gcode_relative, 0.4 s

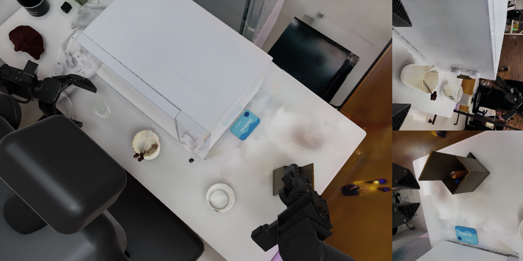R 438 -260 229, 53 23 -82, -6 97 23, 23. L 178 250 154, 48 -83 -28, -84 -53 13, 108. Camera 165 -182 1124, 18 19 -97, 72 -69 0

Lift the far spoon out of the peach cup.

T1 G91 G1 X0.0 Y0.0 Z0.0 A0.0 B0.0 C0.0 S22.5
T2 G91 G1 X21.3 Y-86.2 Z-29.4 A-3.9 B-10.0 C-9.9 S108.0
